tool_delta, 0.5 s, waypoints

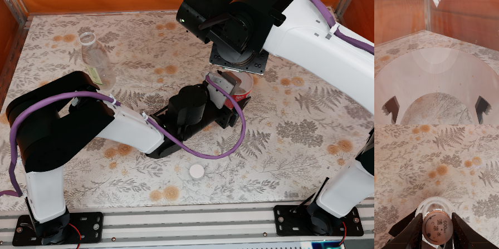R 112 447 420, 23 77 59, 95 -4 -31, 28. L 118 577 421, 74 17 66, 67 -2 -75, 69. Camera 708, -1 87 49, 100 1 0

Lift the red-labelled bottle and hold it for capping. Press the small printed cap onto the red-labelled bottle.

R499509503491500515495 L500507500502499502494
